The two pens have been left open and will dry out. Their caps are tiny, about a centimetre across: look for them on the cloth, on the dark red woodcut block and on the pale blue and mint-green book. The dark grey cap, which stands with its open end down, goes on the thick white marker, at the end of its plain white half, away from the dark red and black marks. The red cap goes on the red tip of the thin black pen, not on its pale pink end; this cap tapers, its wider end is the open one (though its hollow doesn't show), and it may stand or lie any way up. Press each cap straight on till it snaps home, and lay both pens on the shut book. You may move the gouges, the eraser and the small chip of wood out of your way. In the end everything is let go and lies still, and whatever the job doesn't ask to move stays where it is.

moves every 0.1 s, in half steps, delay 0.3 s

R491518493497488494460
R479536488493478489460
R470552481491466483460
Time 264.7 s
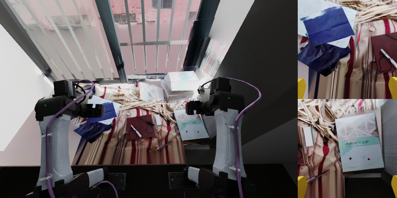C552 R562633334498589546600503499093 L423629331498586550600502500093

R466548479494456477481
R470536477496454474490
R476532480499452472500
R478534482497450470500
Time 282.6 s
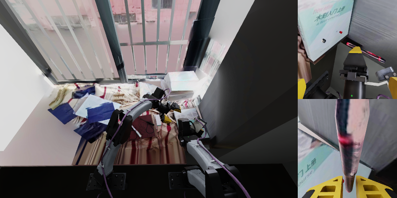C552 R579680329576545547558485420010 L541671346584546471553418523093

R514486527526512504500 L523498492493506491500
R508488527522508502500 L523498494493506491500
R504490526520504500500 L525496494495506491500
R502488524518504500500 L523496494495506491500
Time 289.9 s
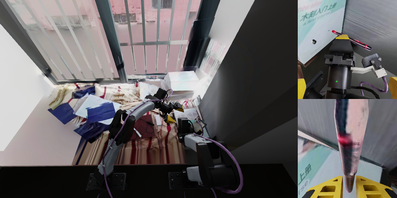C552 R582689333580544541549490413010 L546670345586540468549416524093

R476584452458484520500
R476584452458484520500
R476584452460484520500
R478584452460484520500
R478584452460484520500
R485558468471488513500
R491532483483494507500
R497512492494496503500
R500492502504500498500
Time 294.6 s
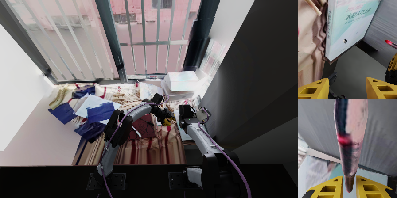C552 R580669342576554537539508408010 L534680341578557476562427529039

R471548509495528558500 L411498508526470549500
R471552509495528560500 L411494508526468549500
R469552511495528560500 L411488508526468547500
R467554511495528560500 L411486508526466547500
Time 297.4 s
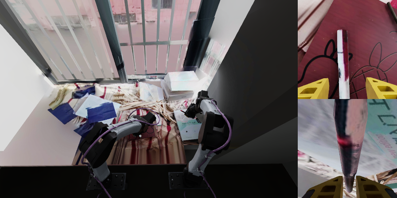C552 R566692365477592531440511421010 L474698336472589535579500562039

R479550486492500517500 L479490510511494511500
R479546484490500517500 L479488510511494511500
R479542486490500517500 L479486510511494511500
R479540484490500517500 L479486508511494511500
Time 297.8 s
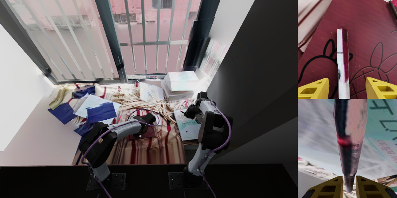C552 R566694365477592531439511422010 L474700336472589536579499562039

R479538484490500517500 L477486508509494513500
R479538484492500517500 L477486508509494513500
R479538484492500517500 L477486508509494513500
R479538484492500517500 L479484508509494513500
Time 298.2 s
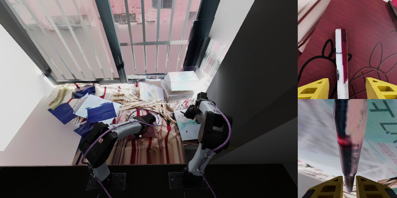C552 R566695365477592531439511422010 L474700337473589537579498562039

R479538484490500517500 L479484508511494513500
R479538484490500517500 L479484508511494511500
R481534484491500515500 L479482508511494511500
R483526486493500513500 L479482508511494511500
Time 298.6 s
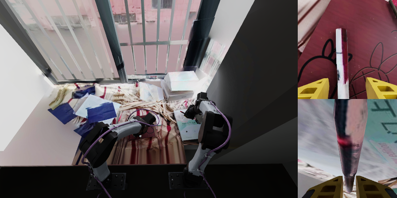C552 R566695365476592531439511422010 L474700337473589537579499562039

R483524486493500513500 L479482508509494513500
R485524487493500513500 L479482508509494513500
R487522489495500512500 L477482508511494511500
R489516489495500510500 L479482510511494511500
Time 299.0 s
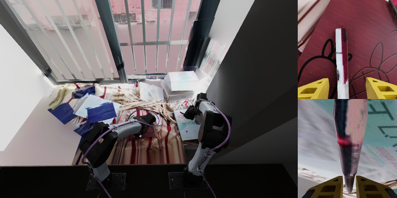C552 R565697364474592530439509421010 L474700337473589537579499562039

R491516491495500508500 L479482510511494511500
R491514491495500508500 L479482508511494511500
R491514491495500508500 L479482508511494511500
R491514491495500508500 L479482508511494511500
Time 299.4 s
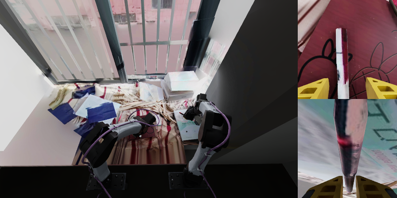C552 R564698364473592529439507421010 L474700337472589537579499562039

R491514491495500508500 L479482508511494511500
R491514491495500508500 L477482508509494511500
R493514493495500506500 L479484506509494511500
R495510493 L483486507507496509500
R496504498 L486486505505496507500
L488488505505496507500
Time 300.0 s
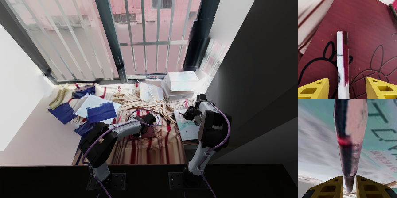C552 R564699363471591528438505421010 L473700337471588538578499563039

L488488503505496507500
R500502500 L488488503505498507500
R500504500 L490488503505498507500
R500506500502498500525 L490488503503498506500
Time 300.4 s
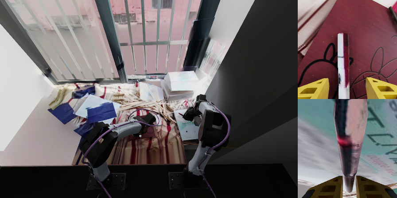C552 R563699363470591528438504421010 L473699337470587538577499563039

R498506500500498500525 L490488503503498506500
R500504500500500500516 L490488503503498506500
L490488503503498506500
R502478498 L490488503503498506500
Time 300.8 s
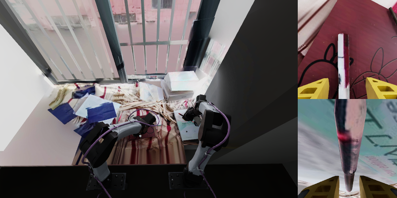C552 R563700363470591528438503421034 L473699337470587539577499563039

R504456496 L490488503503498506500
R507426495501490494500 L492490501
R505396488501482488500 L494492501
R492390481502470480500 L498492502
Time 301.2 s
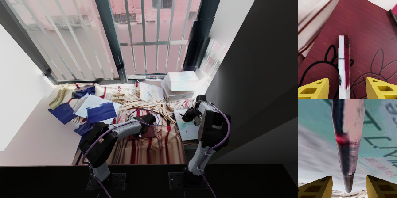C552 R563700362470591527438503421034 L472699338468586540577499564039

R475398464501460472500 L498494500
R462430450497452466500 L498494500
R451456447495448463500 L498494500
R454476450495446461500 L498494500
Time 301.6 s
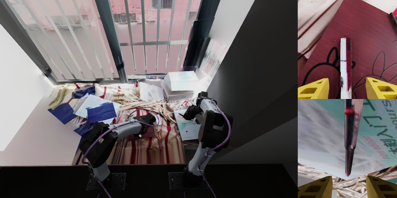C552 R563692362470592525443503418034 L472699338467586540577500564039

R463490446495448461500 L500494500
R471496439494450459500 L500494500
R477496440496450459500 L500494502
R492490437498448460500 L502494502
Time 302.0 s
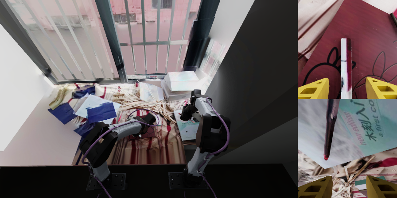C552 R555688356477596517465508407034 L472699338467586540577500564039

R508484436500448460500 L502494502
R532478439500448458500 L502494502
R548472440500446458500 L502494502
R559472443498446458500 L502494502
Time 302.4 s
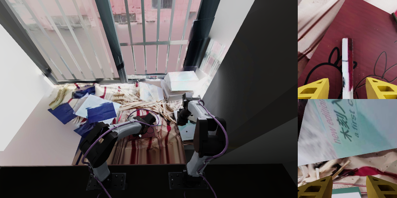C552 R549692346489599508491507401034 L471699338467586539577500564039

R561472445497448462500 L502494502
R554474457497458468500 L502494502
R550484462497464470500 L504494502
R545490468498470474500 L504494504
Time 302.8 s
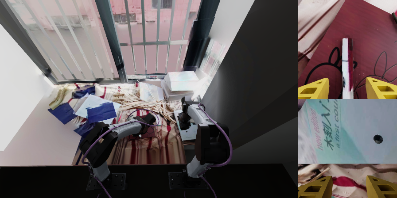C552 R554691339502600506515506401034 L471699337466586539577501564038

R541494472498474476500 L504494504
R537488485504480478500 L504494504
R530486499508486481500 L504494504
R524488504509490485500 L504494504
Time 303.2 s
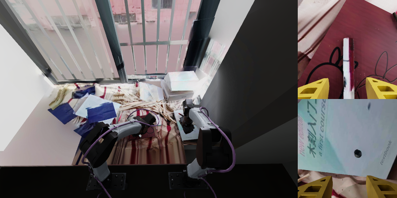C552 R558693333508600502529500404034 L471699337466586539577501564038

R522490506509492487500 L504494504
R520490506509494487500 L504496504
R520492506509494487500 L502496502
R518494506507494487500
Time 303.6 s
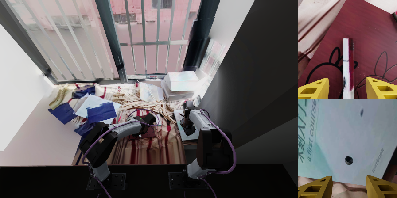C552 R559695332511599503533499406034 L471698338466586539577501564038

R518490506507494487500
R517486508507496489500
R518484506505496488500
R518484504505496488500
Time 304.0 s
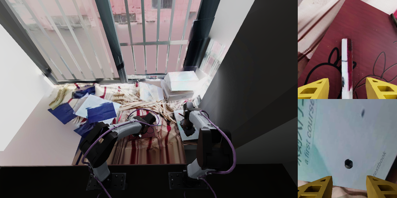C552 R560696332511599504533500406034 L472698338467586539577500564038

R518484504505496488500
R518484504505496488500
R518484504505496488500
R518484502505496488500
R514484501505496490500
R510486501505498492500
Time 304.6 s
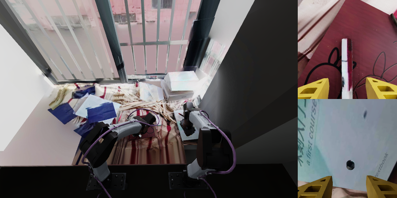C552 R560696332512599504534500406034 L472698338467586539577500564038

R508488503503498494500
R506488503503498494500
R506488503503498494500
R506488503
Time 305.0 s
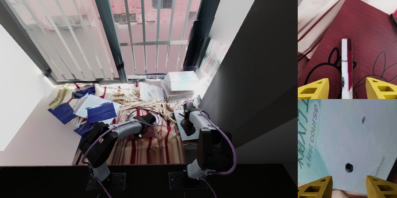C552 R561696332514599505534500406034 L472698338467586539577500564038

R504488502
R504488502
R504488502
R504488502
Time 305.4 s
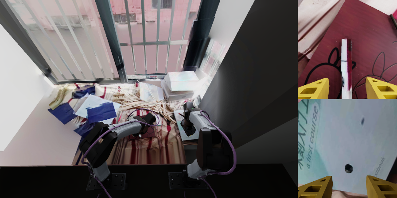C552 R561696332515599505534500406034 L472698338467586540577500564038

R504488502
R504490502
R502490502
R500492502
R500496500
R498496500
R498496500
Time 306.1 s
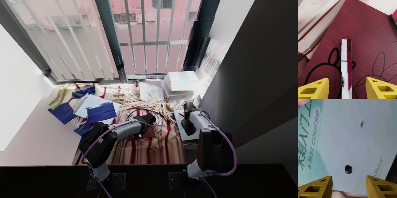C552 R562695332516599506535500406034 L472698338467586540577500564038

R500504500 L500510500
R504512500 L500520498500502500500
R504518500 L500526498
R504518500 L498528496
R504520502 L496532496
R504522502 L497536494
R504524500 L497538494498504502500
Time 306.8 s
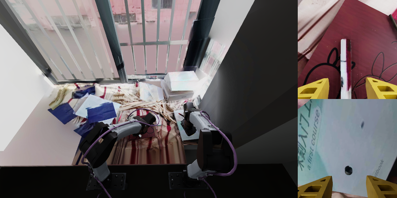C552 R562696332516598506535500407034 L472698338467585540577499564038

R504526498 L495540493
R504528498 L495542491496504504500
R502524498 L497538494496504504500
R502522498 L497534494496504504500
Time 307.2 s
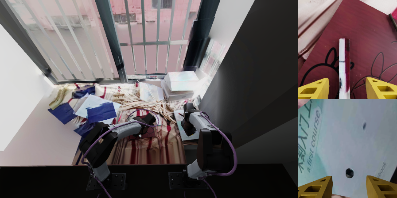C552 R562697333516598508536502407034 L472700338468585541577498564038

R502520496 L495534491493504505500
R502520496 L493534489493504505500
R502520496 L493534489491504505500
R503520494 L493534489491504505500
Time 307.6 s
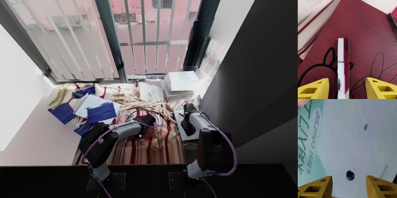C552 R562697333517598509536503407034 L472700339469585542577496564038

R503520494 L493534489493504505500
R503520494 L493534489491504505500
R503520494 L493534489491504505500
R503520494 L493534489491504505500
R501518494 L493534489491504505500
R500512496 L493534489491504505500
R500506500 L493534489491504505500
L493534489491504505500
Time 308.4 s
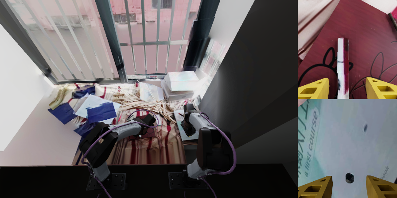C552 R563699333516598507535501406034 L472700339469585543577496564038

L493530489493502505500
L495522491494502503500
L498510498
L502504500
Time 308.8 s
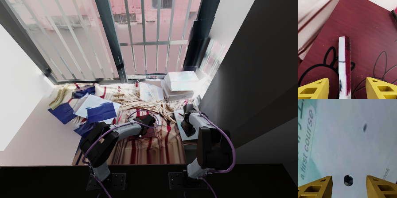C552 R563700333516598507535501406034 L471703338468585541577499563038

L502504500
L502504498
L502504498
L502504498
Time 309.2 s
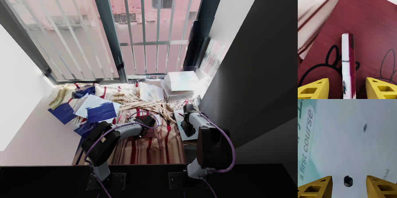C552 R563700333516598506535500406034 L471704337467585540578500563038

L502504500
L502504500
L502504500
R500500500500500500494 L502506498
R500500500500500500494 L502508500
R500500500500500500488 L502508498500500500494
R500498500500500500488 L502508500500500500494
R500500500500500500488 L502508498500500500488
R500500500500500500490 L500508498498500500488
R500500500500500500491 L500508498498500500488
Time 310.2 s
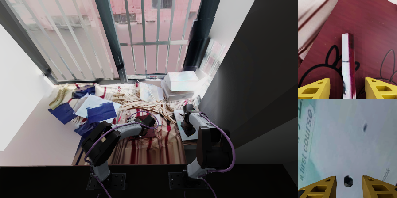C552 R563700333516598506535500406019 L471704337467585541578500563033

R500498500500500500494 L502508498498500498488
R500478500500500500494 L502508496498500498489
R500456500500500500495 L502508496498500498492
R488432501509502513495 L502494496498500498492
